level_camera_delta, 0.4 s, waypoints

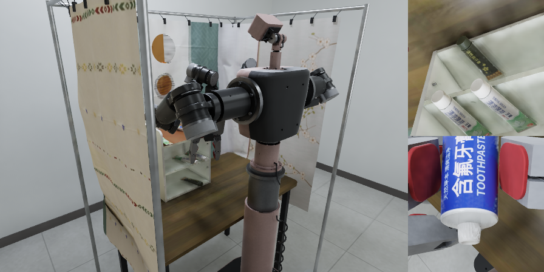R 20 431 1217, -52 78 -33, 19 49 85, 33. L 0 531 1135, -8 96 28, -97 0 -26, 106. Camera 805, 0 34 94, 100 0 0

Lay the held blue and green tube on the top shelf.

R459492496513521498499 L500500500500500500499
